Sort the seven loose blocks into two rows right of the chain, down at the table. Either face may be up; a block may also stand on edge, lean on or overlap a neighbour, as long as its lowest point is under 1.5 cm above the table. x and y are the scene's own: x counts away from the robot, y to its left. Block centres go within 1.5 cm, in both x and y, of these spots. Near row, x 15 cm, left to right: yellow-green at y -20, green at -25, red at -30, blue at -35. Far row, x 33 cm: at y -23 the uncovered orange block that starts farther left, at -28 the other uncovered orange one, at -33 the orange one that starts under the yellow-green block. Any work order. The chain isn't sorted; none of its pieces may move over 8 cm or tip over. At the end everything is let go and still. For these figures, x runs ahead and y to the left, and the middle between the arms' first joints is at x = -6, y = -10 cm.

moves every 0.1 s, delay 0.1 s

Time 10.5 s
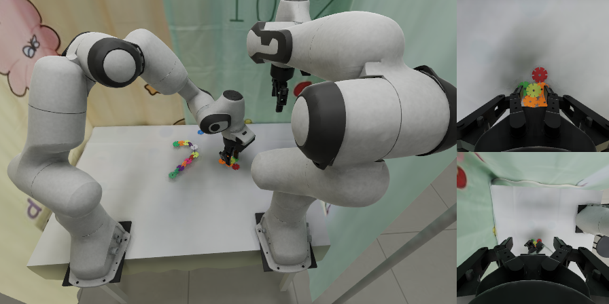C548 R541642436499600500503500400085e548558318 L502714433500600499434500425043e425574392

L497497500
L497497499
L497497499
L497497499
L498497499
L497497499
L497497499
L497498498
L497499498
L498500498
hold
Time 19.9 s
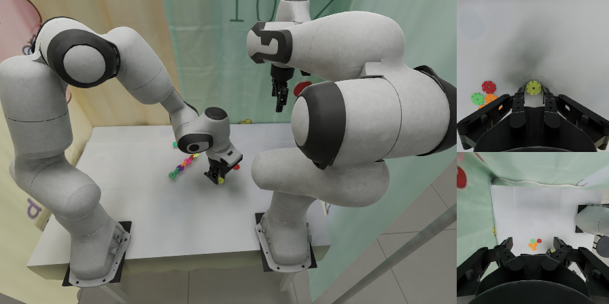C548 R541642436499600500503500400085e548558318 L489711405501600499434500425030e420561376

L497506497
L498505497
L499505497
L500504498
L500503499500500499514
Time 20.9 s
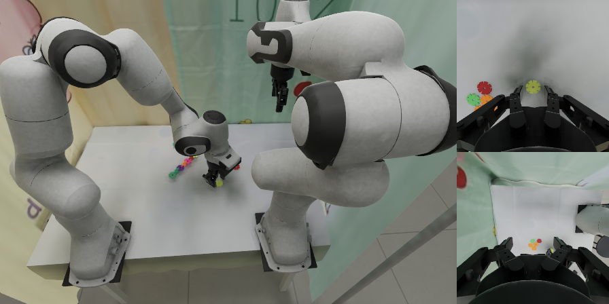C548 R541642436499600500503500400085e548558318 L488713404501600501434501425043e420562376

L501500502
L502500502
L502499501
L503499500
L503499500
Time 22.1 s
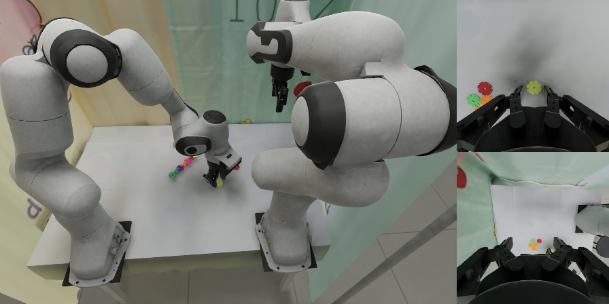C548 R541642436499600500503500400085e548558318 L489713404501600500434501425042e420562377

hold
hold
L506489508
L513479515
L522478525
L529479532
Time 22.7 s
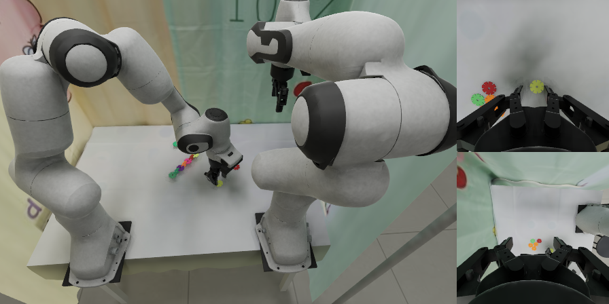C548 R541642436499600500503500400085e548558318 L491710407501600500433501426042e420562378

L532484535
L525492525
L524503521
L521511518
L520514517
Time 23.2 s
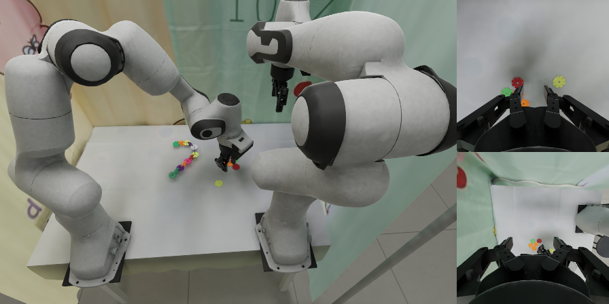C548 R541642436499600500503500400085e548558318 L501705418501600502433502425042e421565381

L518514517
L516512516
L511508511
L508507508
L506507505
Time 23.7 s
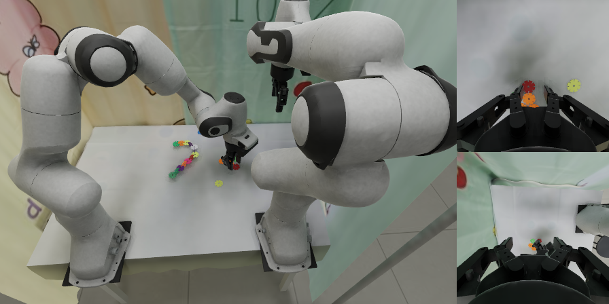C548 R541642436499600500503500400085e548558318 L505710423502600499434500425042e424570387

L505507504
L504508504
L504509505
L504509506
L504507505
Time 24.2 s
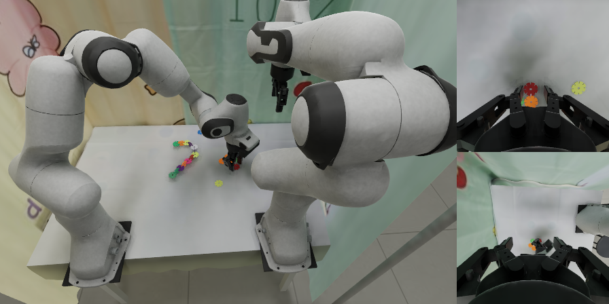C548 R541642436499600500503500400085e548558318 L506712424501600498434499425042e426572388

L503504504
L503501504
L503500503
L502499503
L502499503
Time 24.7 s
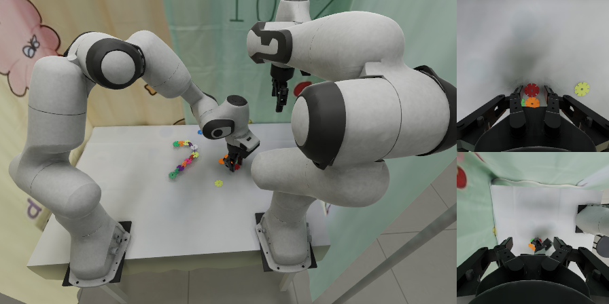C548 R541642436499600500503500400085e548558318 L507714424501600498434499425042e427573389

L502499502
L502499501
hold
hold
hold
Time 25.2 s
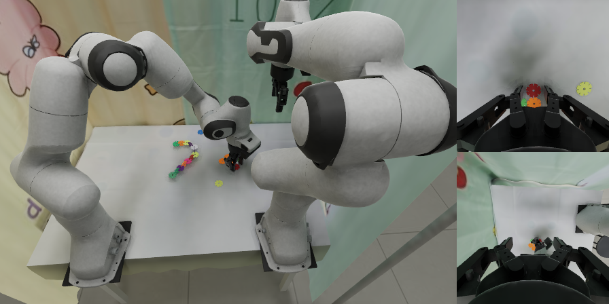C548 R541642436499600500503500400085e548558318 L507714424500600500433500426042e428573389

hold
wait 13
L500502500
L501504500
L501506501
L502508501
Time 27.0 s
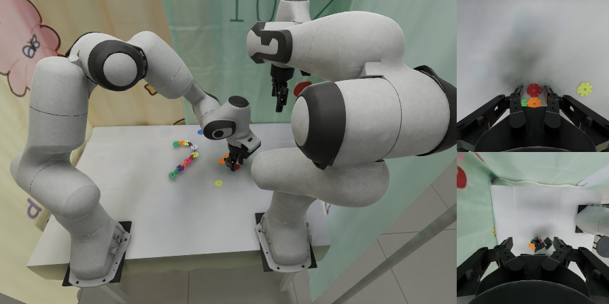C548 R541642436499600500503500400085e548558318 L507714425501600500434501425042e428573389

L503510502
L504511502
L505513503
L506514503
L507514503
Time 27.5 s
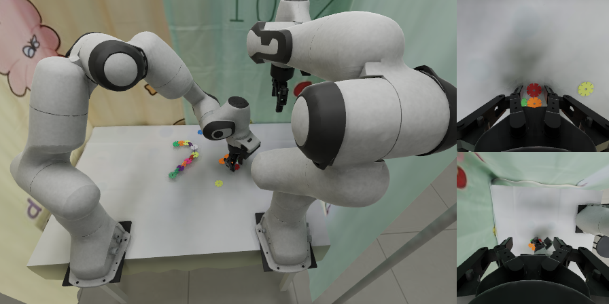C548 R541642436499600500503500400085e548558318 L507714425501600501434501425042e428573389

L508515504
L500500500
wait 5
L500500500500500500475
L500500500500500500475
L500500500500500500475
L501501502500500499488
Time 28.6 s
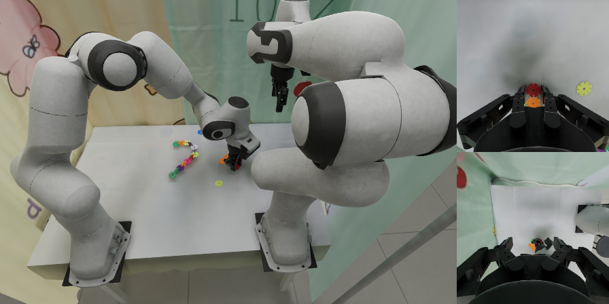C548 R541642436499600500503500400085e548558318 L507714425500600501433501425030e428573388

L501501501500500500487
L501501501500500500487
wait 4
L501495499
L501489499
L501480499
L501471499
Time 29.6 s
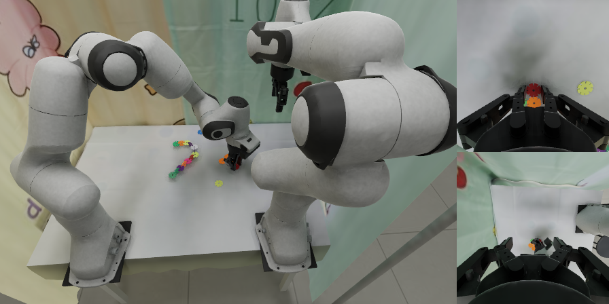C548 R541642436499600500503500400085e548558318 L507714425501600501434501425030e428573388

L500473499
L498477498
L496484497
L495490496
L494493495
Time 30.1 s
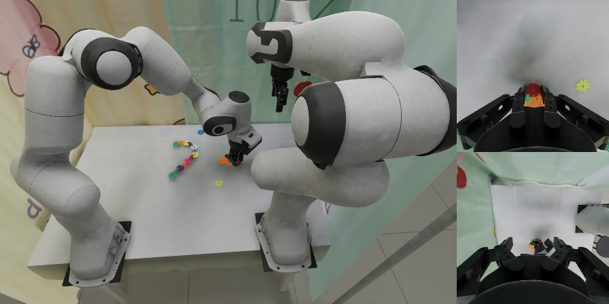C548 R541642436499600500503500400085e548558318 L508708426502600503434503425030e426571386

L494494495
L495493496
L496494497
L497495498
L498498498
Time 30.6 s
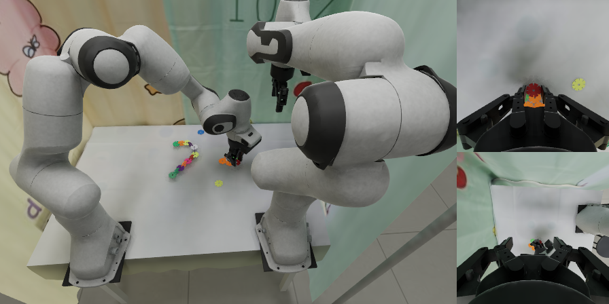C548 R541642436499600500503500400085e548558318 L507707425501600501434501425030e425570386

hold
hold
hold
L502501501
L502501501
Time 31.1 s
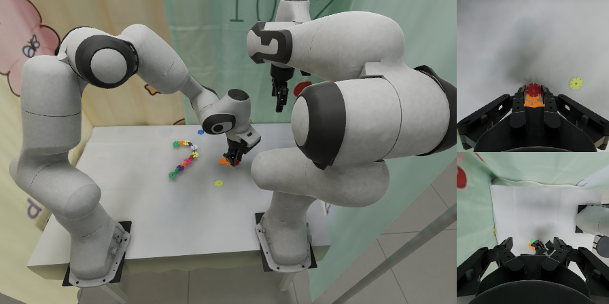C548 R541642436499600500503500400085e548558318 L507707425500600501433501425030e425569385

L502501501
L502501501
L502501501
L502501501
L502501501
L502501501
L502501501
L502501501
L502501501
L502501501
L506500492500494499490
L509499482500489499490
L513500468500485500490
L514502460500484500490
L512502459500486500490
L508505466500487501490
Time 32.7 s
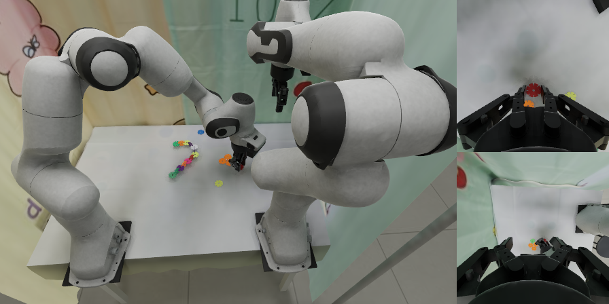C548 R541642436499600500503500400085e548558318 L512707415501600500445500417030e428569383

L503507475501488501490
L499508483501489501490
L498508487501490500490
L498508490501492500490
L498509492501492500490
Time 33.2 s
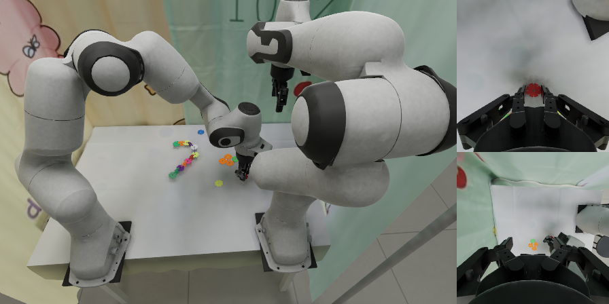C548 R541642436499600500503500400085e548558318 L515708407501600500454500411030e431569380

L498511494500491500490
L498512495500490500490
L498514495500490500490
L499514496500492500490
L499512496500494500490
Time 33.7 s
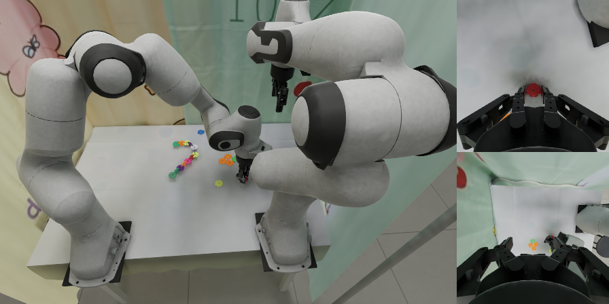C548 R541642436499600500503500400085e548558318 L514710406501600500463500407030e432569379

L499510497500496500490
L499507498
L499506499
L499506499
L499505498
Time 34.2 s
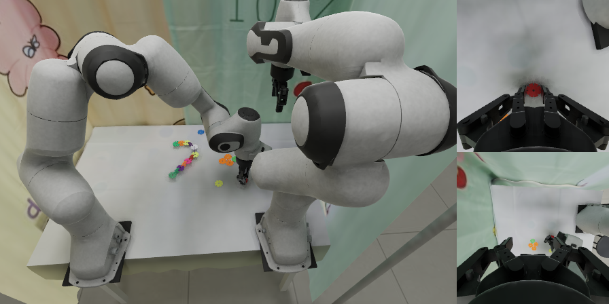C548 R541642436499600500503500400085e548558318 L514712406501600500466500406030e433570379

L499505498500499500514
L500503499500500500513
L500501500500500500513
L500499501500500500506
L500498501
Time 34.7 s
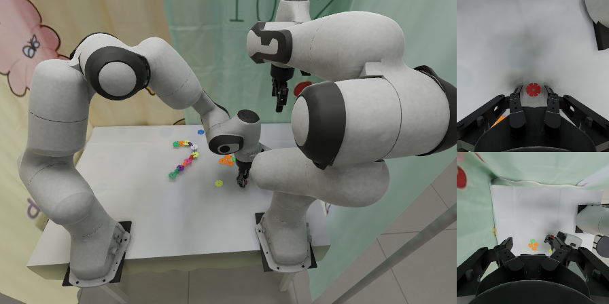C548 R541642436499600500503500400085e548558318 L514713405501600500467500406043e433571379

L500498501
L500498501
L500498501
L500498501
L500498501
L500498501
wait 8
L498491507500494500500
L496482514500487500500
L493478528500483501500
L489477538500482501500
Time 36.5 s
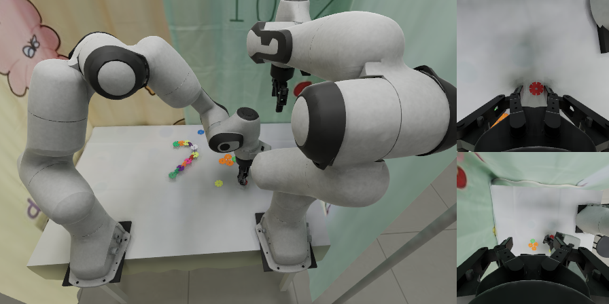C548 R541642436499600500503500400085e548558318 L514711407502600500473500404042e433570380

L488481540500484502500
L487489543500484502500
L487497542499484502500
L489502539499484501500
L493504526499489501500
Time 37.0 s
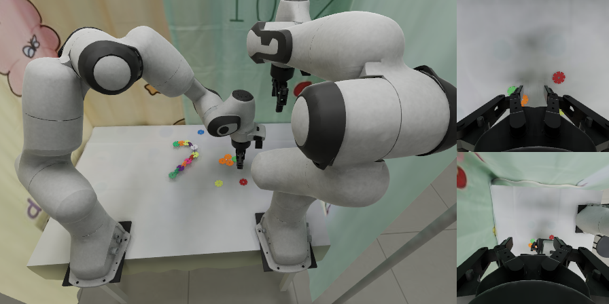C548 R541642436499600500503500400085e548558318 L510705423501600501493501400042e429569381

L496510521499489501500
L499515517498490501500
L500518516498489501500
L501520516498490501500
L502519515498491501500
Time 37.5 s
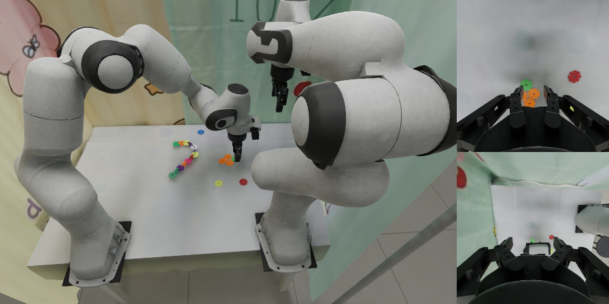C548 R541642436499600500503500400085e548558318 L507705432501600502506502400042e428569383

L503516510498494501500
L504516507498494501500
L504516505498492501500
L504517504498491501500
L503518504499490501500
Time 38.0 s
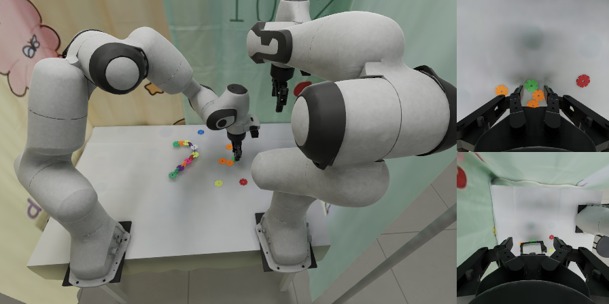C548 R541642436499600500503500400085e548558318 L506708435501600501514501401042e429572385

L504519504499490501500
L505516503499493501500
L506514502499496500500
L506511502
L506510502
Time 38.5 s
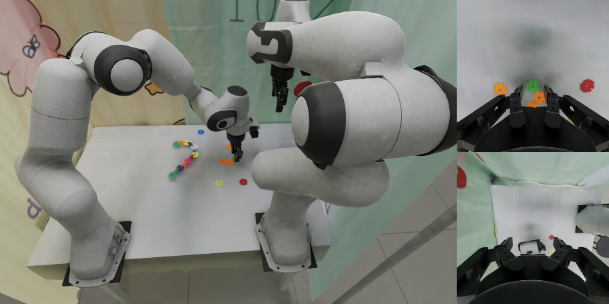C548 R541642436499600500503500400085e548558318 L506711436500600500522500403042e431573386

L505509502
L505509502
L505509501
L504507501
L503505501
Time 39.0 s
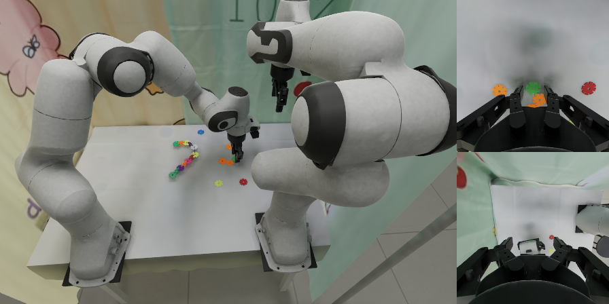C548 R541642436499600500503500400085e548558318 L506713436500600500523500403042e432574387

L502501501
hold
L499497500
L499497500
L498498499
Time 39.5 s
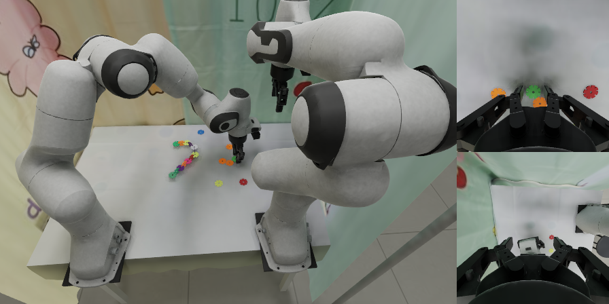C548 R541642436499600500503500400085e548558318 L508714437500600500523500403042e433576387

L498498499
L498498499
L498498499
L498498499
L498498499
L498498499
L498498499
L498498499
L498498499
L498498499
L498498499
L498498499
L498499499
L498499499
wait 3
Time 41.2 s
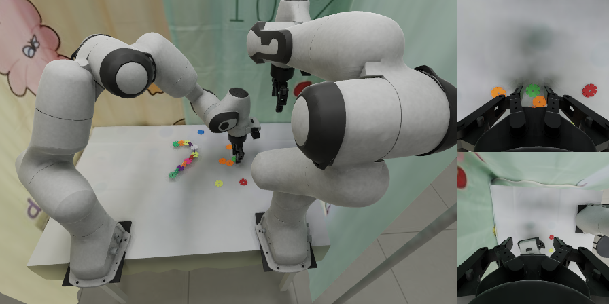C548 R541642436499600500503500400085e548558318 L507713436500600500523500403042e432575387

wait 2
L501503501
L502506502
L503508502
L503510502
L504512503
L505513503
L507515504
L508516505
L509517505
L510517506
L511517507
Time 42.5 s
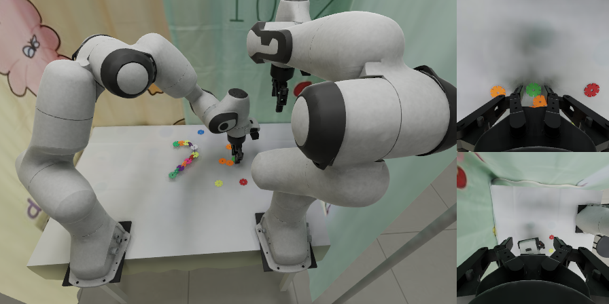C548 R541642436499600500503500400085e548558318 L506714436500600500524500403042e433575387

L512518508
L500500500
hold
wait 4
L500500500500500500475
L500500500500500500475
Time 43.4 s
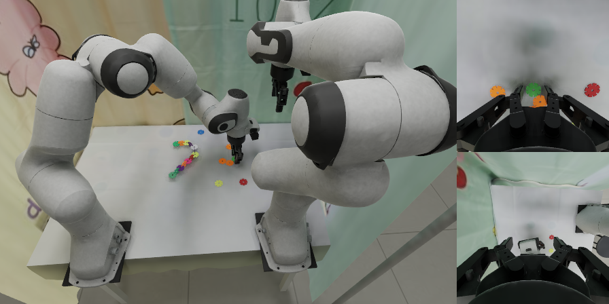C548 R541642436499600500503500400085e548558318 L506715436500600500524500403042e432575387

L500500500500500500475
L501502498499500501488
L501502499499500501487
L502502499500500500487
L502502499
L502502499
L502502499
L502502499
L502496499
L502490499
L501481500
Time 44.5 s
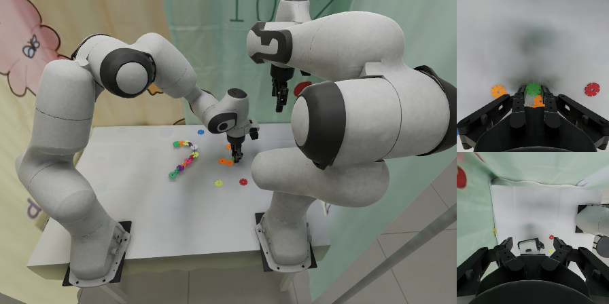C548 R541642436499600500503500400085e548558318 L506714436500600500524500403030e432575387

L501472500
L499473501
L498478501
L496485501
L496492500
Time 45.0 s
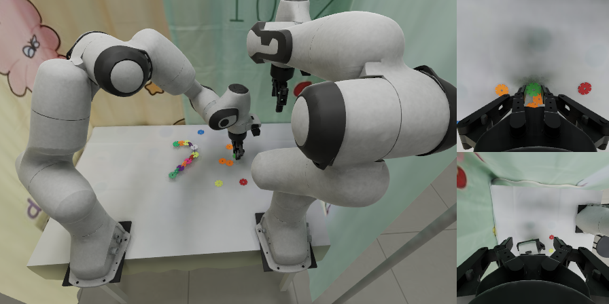C548 R541642436499600500503500400085e548558318 L507709436501600501524500403030e431573385

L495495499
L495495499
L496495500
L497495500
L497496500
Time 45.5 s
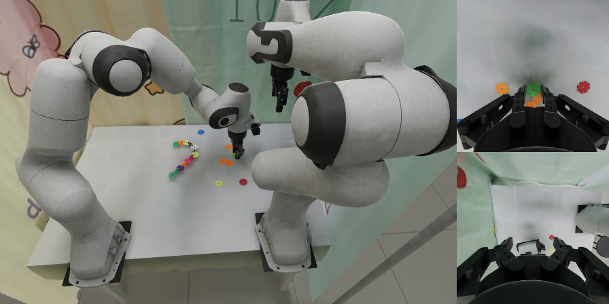C548 R541642436499600500503500400085e548558318 L507708436500600500525500403030e431572385

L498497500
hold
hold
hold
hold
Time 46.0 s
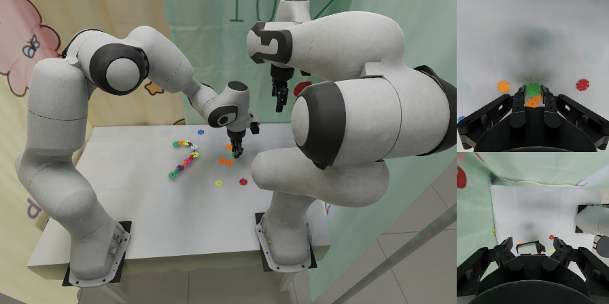C548 R541642436499600500503500400085e548558318 L506707436500600500524500403030e430571384

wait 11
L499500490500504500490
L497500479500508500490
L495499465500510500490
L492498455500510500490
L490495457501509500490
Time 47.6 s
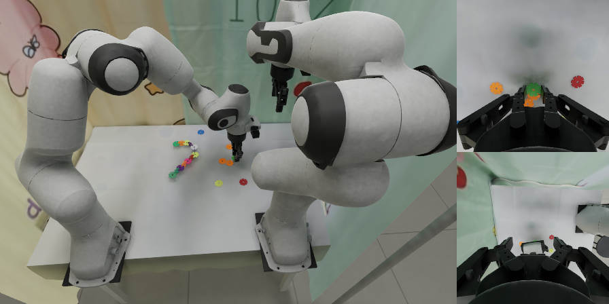C548 R541642436499600500503500400085e548558318 L506708429500600498516498401030e430570383

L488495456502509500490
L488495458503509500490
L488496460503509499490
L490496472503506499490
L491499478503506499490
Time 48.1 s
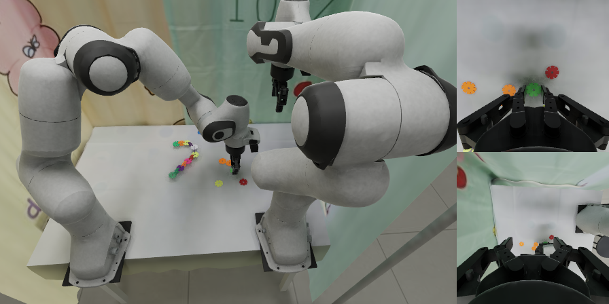C548 R541642436499600500503500400085e548558318 L504709413499600497507497400030e428567378

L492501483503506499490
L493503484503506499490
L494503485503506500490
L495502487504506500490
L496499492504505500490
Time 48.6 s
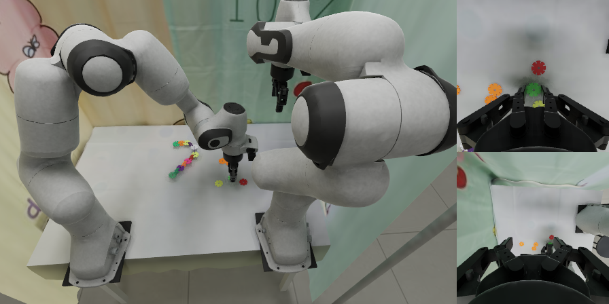C548 R541642436499600500503500400085e548558318 L502711407499600496502496400030e428565376

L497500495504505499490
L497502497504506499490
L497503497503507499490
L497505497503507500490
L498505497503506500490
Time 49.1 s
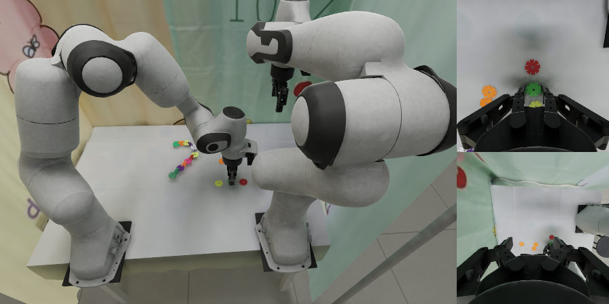C548 R541642436499600500503500400085e548558318 L501712405499600497497497400030e428565375

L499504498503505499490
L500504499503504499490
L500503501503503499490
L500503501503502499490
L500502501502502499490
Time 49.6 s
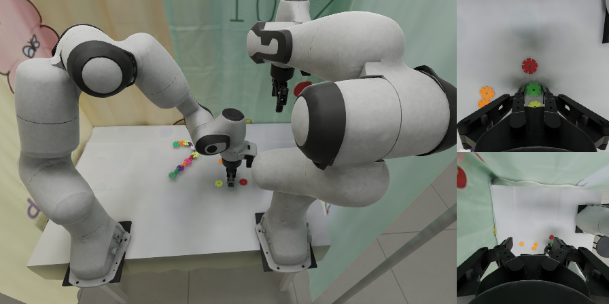C548 R541642436499600500503500400085e548558318 L501712404499600498494498400030e428565375

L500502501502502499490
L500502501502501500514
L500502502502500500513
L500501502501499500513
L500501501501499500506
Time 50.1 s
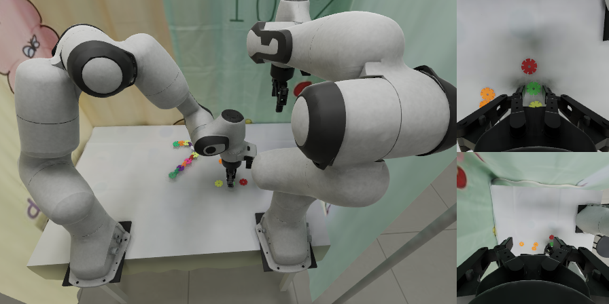C548 R541642436499600500503500400085e548558318 L501713404500600499491499400040e428565375

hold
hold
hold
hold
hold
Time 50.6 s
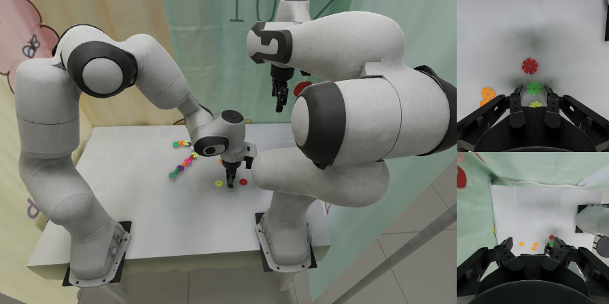C548 R541642436499600500503500400085e548558318 L501713404500600500492500400042e428565375

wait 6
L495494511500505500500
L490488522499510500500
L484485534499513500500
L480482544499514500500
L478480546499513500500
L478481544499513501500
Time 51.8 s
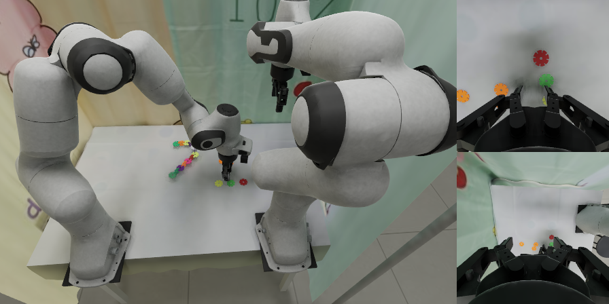C548 R541642436499600500503500400085e548558318 L497712414501600501481501402042e426565378

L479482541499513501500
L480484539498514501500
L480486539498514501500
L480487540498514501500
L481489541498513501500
